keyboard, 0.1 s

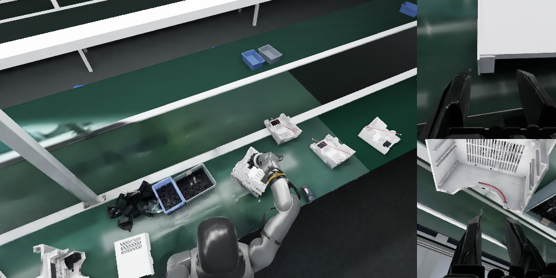R 175 927 521, -28 83 48, -57 26 -78, 21. L -353 1104 27, -28 35 89, 96 3 29, 40. Camera 1154, -1 82 57, 100 2 0

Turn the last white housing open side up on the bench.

L> a1 f2 w2 x1
